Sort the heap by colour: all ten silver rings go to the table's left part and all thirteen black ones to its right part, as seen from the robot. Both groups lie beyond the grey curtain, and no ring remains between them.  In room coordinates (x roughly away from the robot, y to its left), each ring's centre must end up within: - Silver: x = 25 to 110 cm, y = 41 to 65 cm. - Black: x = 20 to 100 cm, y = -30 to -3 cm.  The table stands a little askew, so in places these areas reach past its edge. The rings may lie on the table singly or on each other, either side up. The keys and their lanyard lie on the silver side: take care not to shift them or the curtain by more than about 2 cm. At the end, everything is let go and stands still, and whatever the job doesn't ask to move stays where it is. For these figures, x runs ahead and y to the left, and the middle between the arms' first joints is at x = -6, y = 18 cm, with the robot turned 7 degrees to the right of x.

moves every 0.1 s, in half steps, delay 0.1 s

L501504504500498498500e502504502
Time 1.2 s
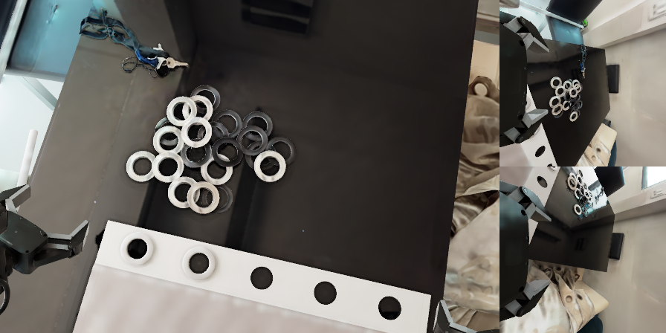C575 R585689250497558581600497505106e550658129 L427691286541557571586500450107e405661165

L505516513499494496500e508514509
L510534529500486492500e516528517
L521550541500482488500e524540526
L538566545497480484500e532552536
L560578551494480483500e538558545
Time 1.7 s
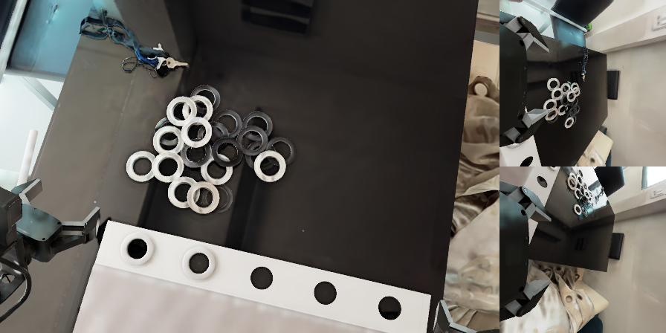C575 R585689250497558581600497505106e550658129 L429699293536555575591495459107e408667169

L585586554490480484500e544560554
L611586553489484488500e550560563
L636580547490492492500e553556567
L655570537489496494500e553550571
L665556529490500500500e554544573
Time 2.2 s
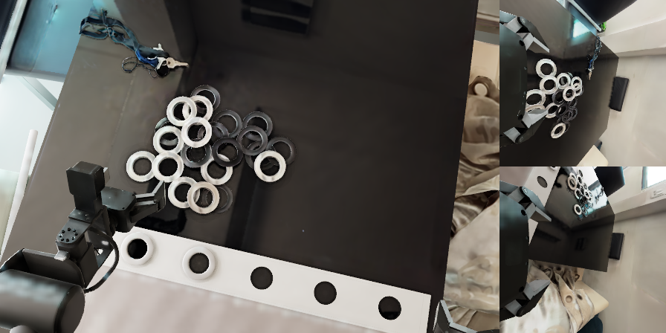C575 R585689250497558581600497505106e550658129 L453720305529559575596485475107e419681183

L670540520495506505500e553536571
L663526509498510509500e551528567
L647514502500510512500e546522562
L626502498503510514500e540516557
L603498495503510514500e534510546
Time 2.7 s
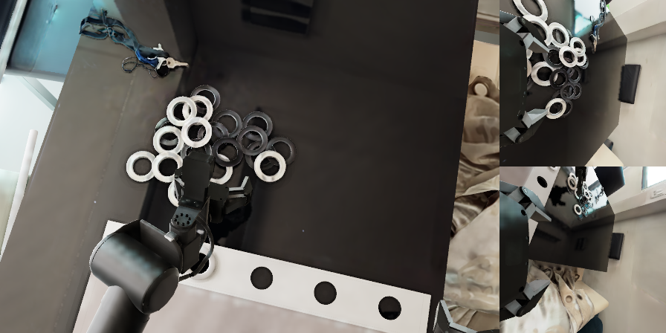C575 R585689250497558581600497505106e550658129 L490729309525564572596493472107e430689200

L574494495504508511500e525506534
L546494497503506505500e516504519
L520498498e507502507
L506500501
hold
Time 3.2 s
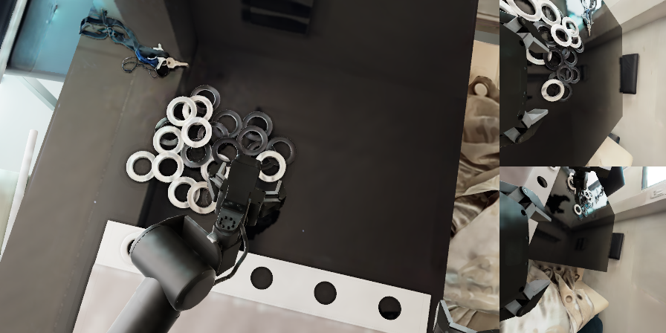C575 R585689250497558581600497505106e550658129 L503729308525564572595500468107e435691206

hold
hold
hold
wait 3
L504520522500498500460
L509540541500500500460
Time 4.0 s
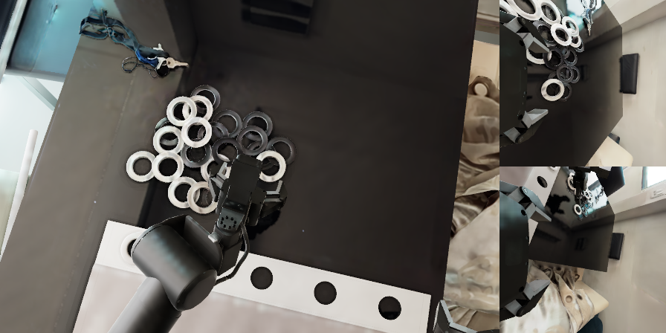C575 R585689250497558581600497505106e550658129 L503729309525564573595500468103e435691207

L510546547500500500460e492504559
L505534534500500500460e482502553
L496528521501502504468
L496516509500500502460
L495506503500500502461
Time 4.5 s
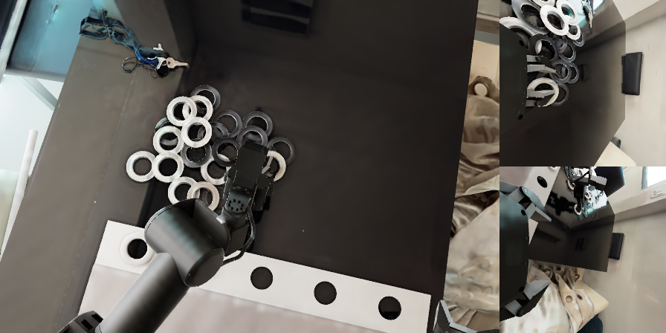C575 R585689250497558581600497505106e550658129 L506737316525564573595499468033e435691216

L496502501500500502473e488500509
L496502501500500500489e488500509
L494502501500502502489
L494504501500502502489
L494486501
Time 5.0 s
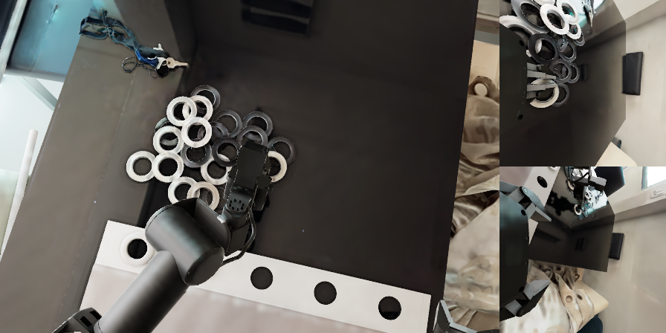C575 R585689250497558581600497505106e550658129 L506738316525564572595500468013e434691217

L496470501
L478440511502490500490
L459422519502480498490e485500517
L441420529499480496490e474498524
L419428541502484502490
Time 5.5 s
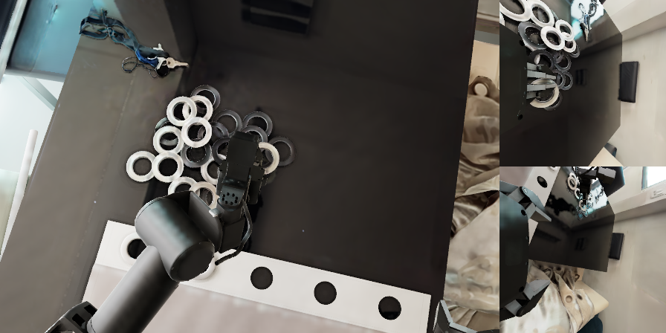C575 R585689250497558581600497505106e550658129 L500726318518565574597499476013e432691219

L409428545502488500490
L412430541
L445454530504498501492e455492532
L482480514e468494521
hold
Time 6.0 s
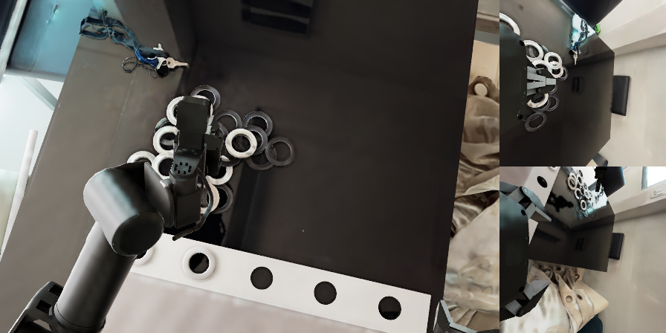C575 R585689250497558581600497505106e550658129 L482712327513564576599500483000e426690224

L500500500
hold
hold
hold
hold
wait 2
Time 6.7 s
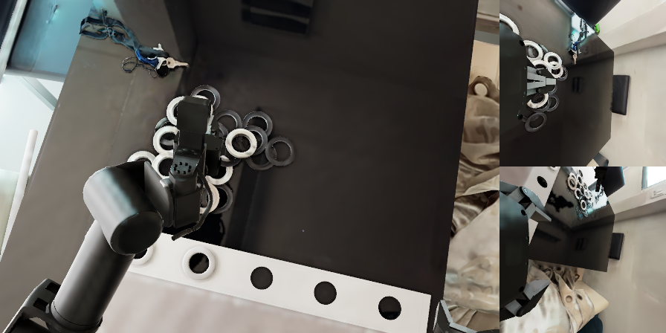C575 R585689250497558581600497505106e550658129 L482712327513564576598500483000e423690225

hold
L520520496496514501500e482496514
L546570484489542504500e440480547
L533614473479558508500e408464570
L499604474478544513500e424464559
L486548491489518508500e467482529
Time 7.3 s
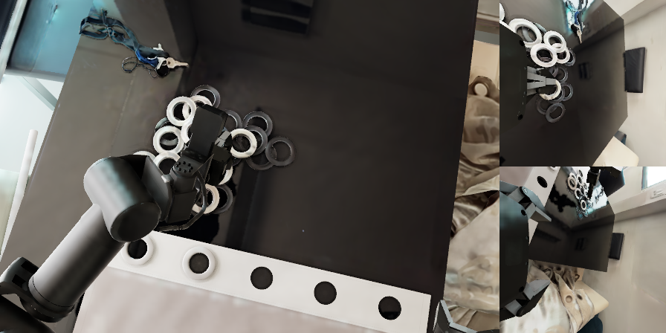C575 R585689250497558581600497505106e550658129 L488727323532572562589499455000e413686233

L500508500
hold
hold
hold
L515514521500500500529
L526528546500500500529
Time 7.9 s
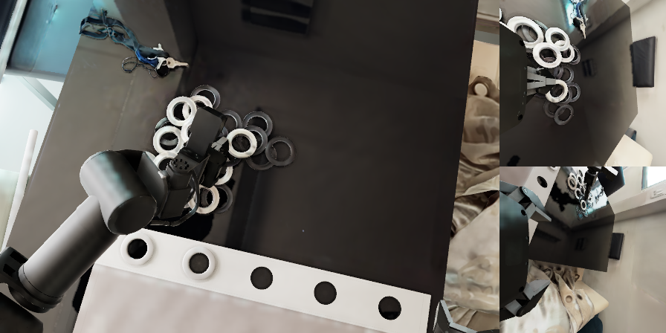C575 R585689250497558581600497505106e550658129 L487732323533575558587500451004e410684237

L531522541502500498522
L523516522502500498506
L516520509
L513512501498500498471
L510502498498500498471
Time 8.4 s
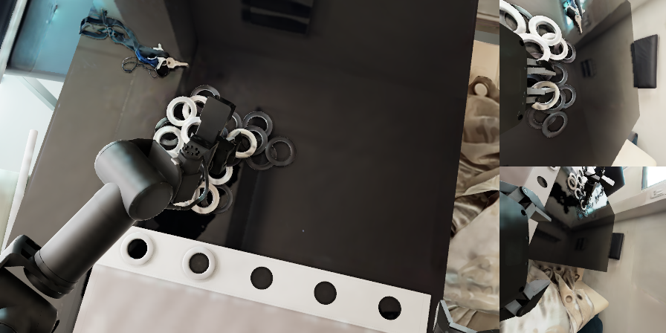C575 R585689250497558581600497505106e550658129 L490738330532574559587501451023e415684242

L510496498500500498483
L508496498500500498488
L508498498500500498488
L506498499500500498488
L504482499
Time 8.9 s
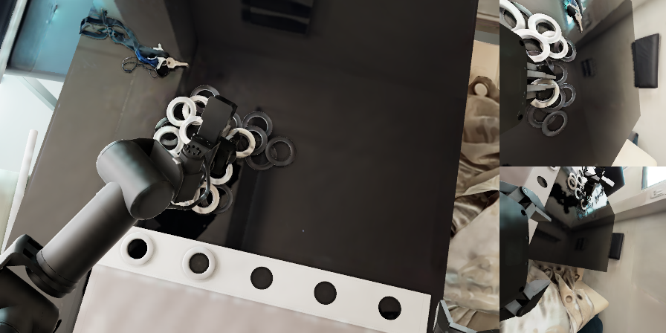C575 R585689250497558581600497505106e550658129 L491738330533574558587500451014e415684242

L502466500
L482440510502490500490
L461422518502482500490
L436422526502474498490
L417430532502466498490
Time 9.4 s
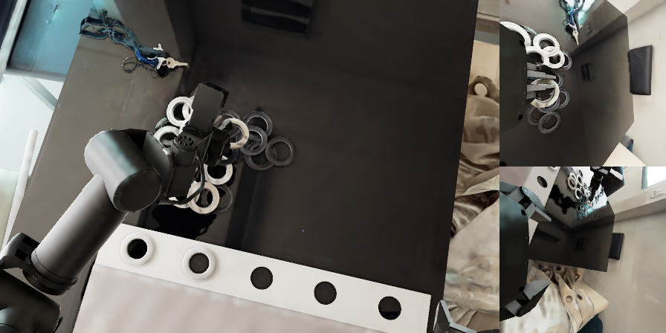C575 R585689250497558581600497505106e550658129 L485725332527575561591500459014e416684242

L408434531500464500490
L410434531500466498490
L447460521502480498490
L484486510502494500490e491496504
Le489496504
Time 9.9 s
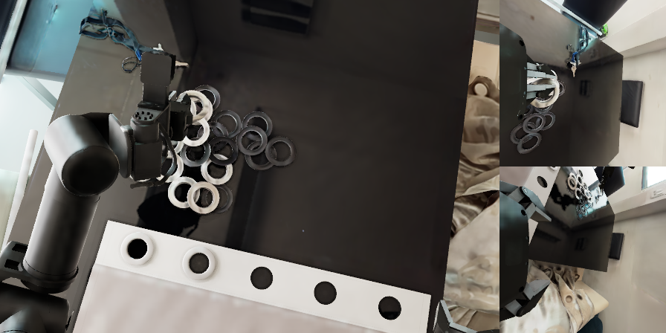C575 R585689250497558581600497505106e550658129 L468711338512574566598500482014e419685240

L494502501
L492500502
L492500502
L494500501
hold
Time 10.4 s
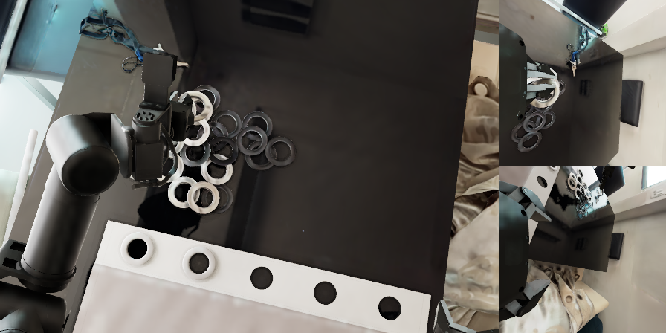C575 R585689250497558581600497505106e550658129 L468711338512574566598500482014e418685241

hold
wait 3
L478518511498494498490e489498498
L412562537493482497490e462490496
L327602560493470497490e431480492
L267610567496464503490e416472489
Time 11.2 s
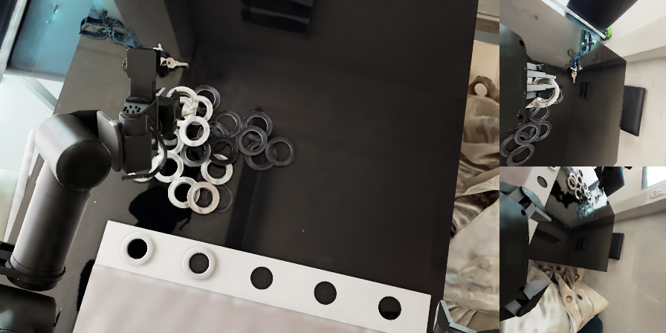C575 R585689250497558581600497505106e550658129 L451722346507575566600496493013e412683240

L266586553502468508490e425468491
L334550528503480505490e449476492
L427522505500492502490e478490494
L485508499
hold
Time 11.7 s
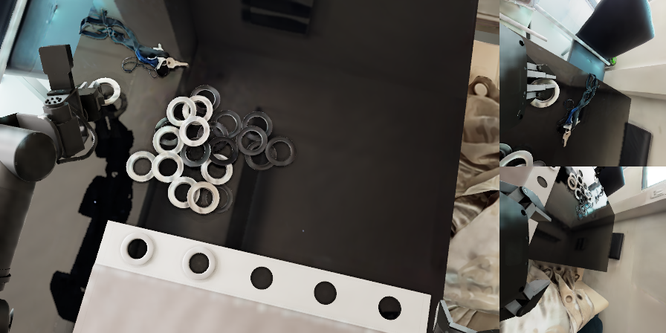C575 R585689250497558581600497505106e550658129 L417733354494574567600500509013e399678239

hold
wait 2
R501504504500502502500e501506504
R503518514501506506500e499520515
R502540530502510512500e498540531
R496560548501512516500e498556547
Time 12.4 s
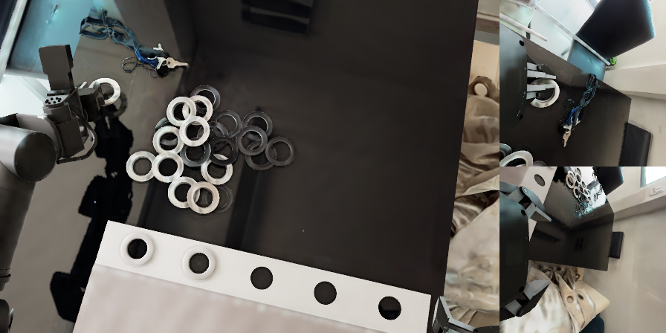C575 R585692252499558582600500502106e550661132 L417733354494574567600500509013e399678239

R479574568500512520500e499570566
R459582588501508524500e499576582
R436588607497504525500e498578598
R411588623494498520500e499574613
R383574635493490516500e499566623
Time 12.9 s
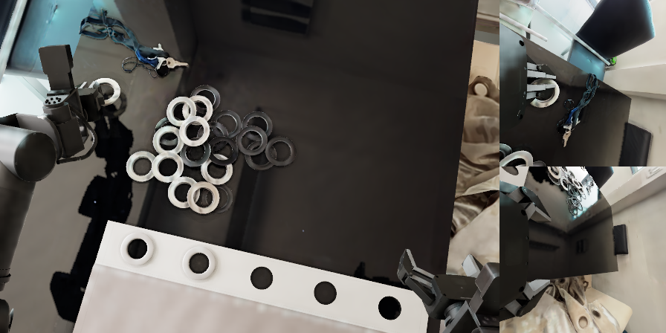C575 R577713271495560580598517493106e550678151 L417733354494574567600500509013e399678239

R364564634490484510500e500554629
R357546630490478502500e501542633
R357532617489476494500e500528631
R368520603491476486500e501516624
R385508587494474479500e501506612
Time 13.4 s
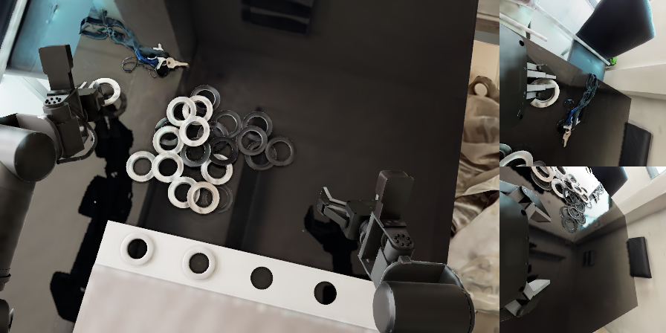C575 R544728302484568571598518505106e550689182 L417733354494574567600500509013e399678239

R406504568493476477500e500498598
R429498553496482478500e501494582
R453496538498486482500e500494559
R474496524500492488500e499496535
R488498511e499498515
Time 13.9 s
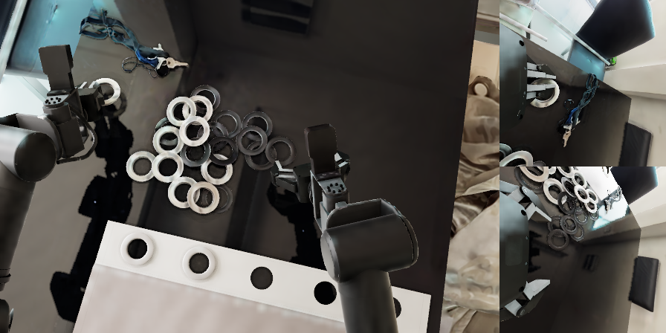C575 R526729316486574566598501520106e550689202 L417733354494574567600500509013e399678239

R496500503
hold
hold
hold
R491522518500500500460 L500508500
R487544537500500500460 L500516500
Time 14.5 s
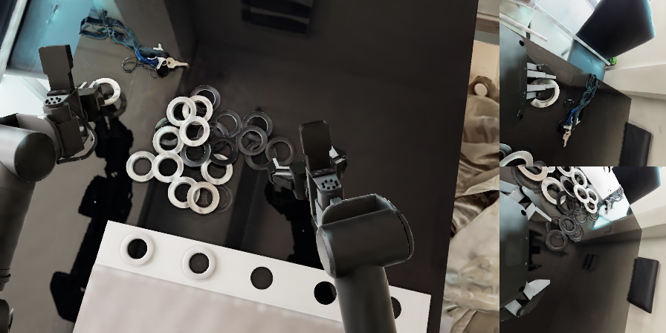C575 R525730317486574566598500521102e550688204 L417733354494574567600500509013e400678239

R485554546500500500460 L502522498
R492532528500498500460e523490532 L504514497
R495520513500498500460e533492522 L505510497
R507520515502500498471 L504510499
R499514506500500500463 L504508499500500500514
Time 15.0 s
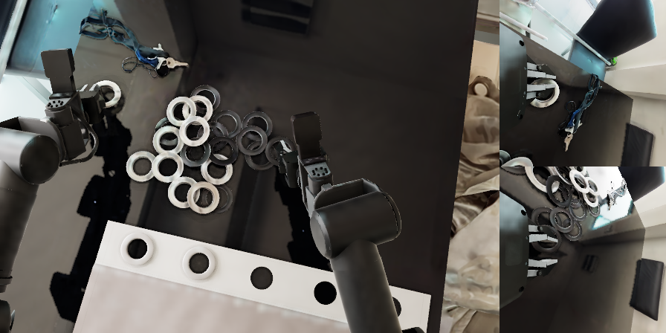C575 R523739324486574566598500521033e552687211 L416737354494574567600500509013e400678239

R498504502500500500472 L504504499500500500509
R498502498498500500486 L504500499500500500506
R498504498498500500492
R498504498500500500492
R500504498500500500492
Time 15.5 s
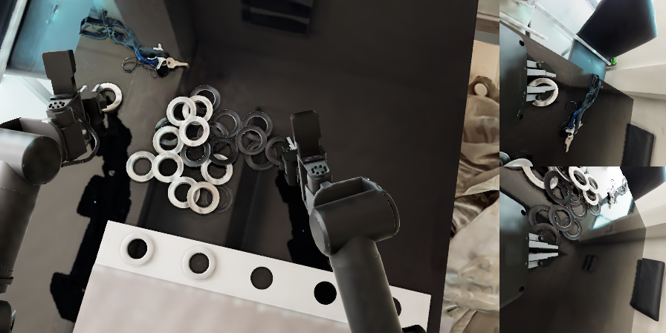C575 R523740325486574566598500521009e553687212 L417737354494574567600500509022e400678239

R503500495 L502492500
R507498493 L502484500
R507482494e532494506 L500478502
R504466499e535492511 L498478502
R529436512504508497492 L517452492500510500509
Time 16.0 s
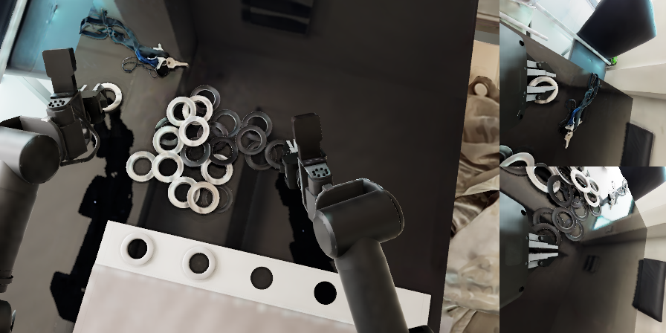C575 R523739323486575565598501521009e555686211 L418735353494574567600500509022e400678239

R544418515502518500492 L536424484500518500509
R572416522502516500492 L553414479504526501506
R585422525504512501492e546484523 L571424469504532501500
R601424526504508499492e569476527 L580432463500536502500
R605426525 L581430465500536502500
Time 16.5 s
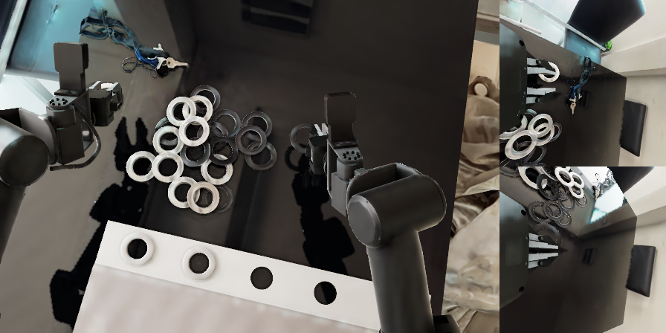C575 R537722326492575566599501511009e560684215 L432719346509575566599499487030e396676238

R563450520 L544454485502520502500
R523478512 L508480500504506501500
R498496502 L494496501
R500496502 L494498501
R500496502 L494498501
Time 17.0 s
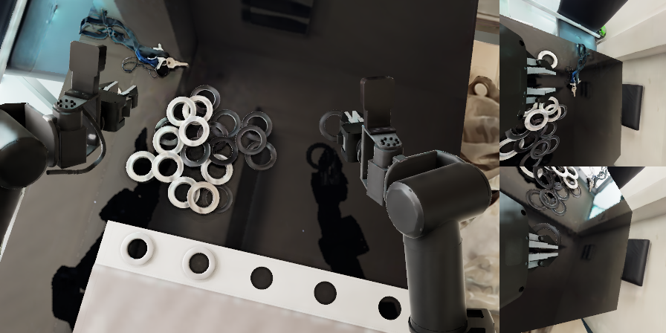C575 R548714329494575566600500510009e568681218 L441712343517574565597499475030e394674239

R500496502 L496498501
R500496502
hold
hold
hold
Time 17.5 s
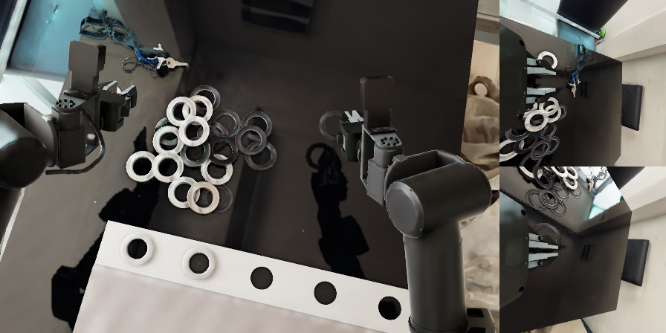C575 R548714329494574566600500510009e568681217 L440712343517574565597500475030e393674239

hold
R513514495e508502488
R547552480500504502492e522506461
R587594457e538510427
R605616433e545506411
R596602429495498497492e540500418
R564570446497496496492e527498443
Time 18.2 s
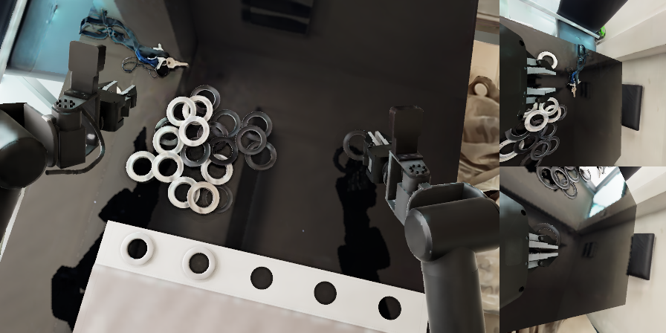C575 R564730321493573568600501510009e575682206 L440712343517574565597500475030e393674239

R527532474e511498473
R506510491
hold
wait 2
L509514484500502502500e496502491
L536546439502510508500e488504462
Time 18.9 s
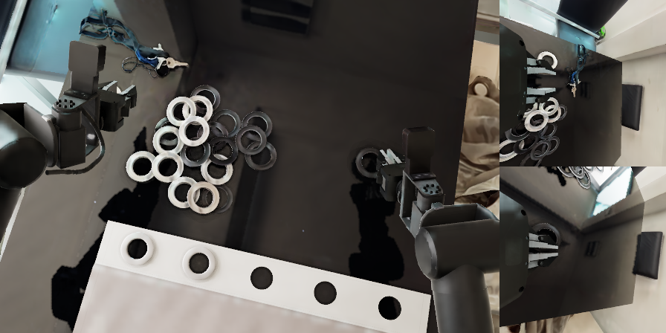C575 R570736316493574567599500511009e578682199 L441712343517574565597500475030e393674237

L574584374500520512500e477504427
L607598315497528507500e468498403
L618582282493528497500e466488397
L604550293492524491500e470482412
L568524355492516491500e480484443
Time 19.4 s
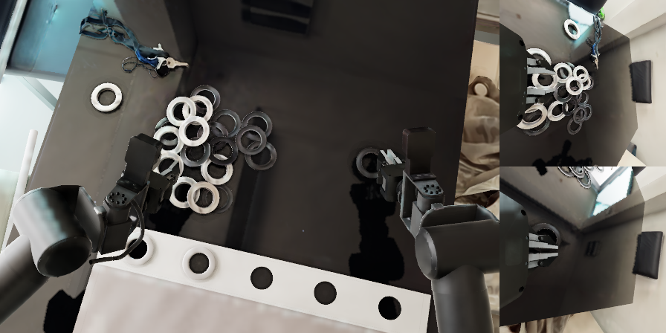C575 R570736316493574567599500511009e578682199 L462728306526573563591504458030e387673220

L525510436495506497500e491492477
L503502487
hold
hold
hold
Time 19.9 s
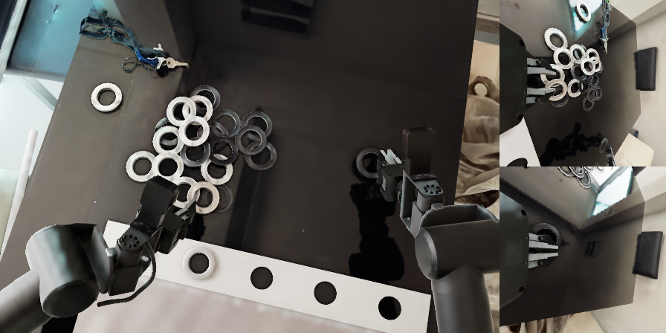C575 R570736316493574567599500511009e578682199 L468730293531574560589500454030e385672214

hold
R500506500 L511516524
R500514500 L522532547
R500516498 L523528544
R495514497 L517520525
R496512499 L511520514
R496510499498500500514 L509514506498500498470
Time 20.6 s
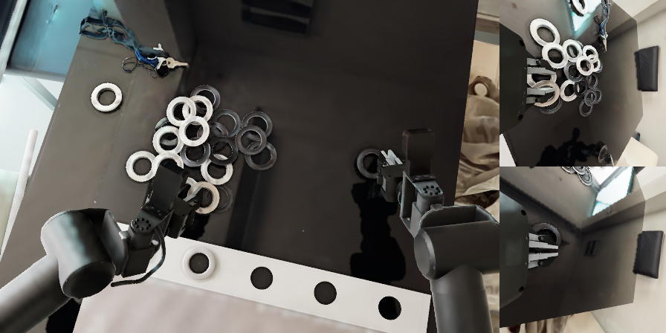C575 R571738316493574567599499510009e578682199 L471736301530574560588501453030e390676219

R496506499498500500509 L507504503498500498470
R496502499498500500506 L506500501499500496482
R496502501 L506500499499500496488
R496500501 L502502500500498500488
L502502500500498500488
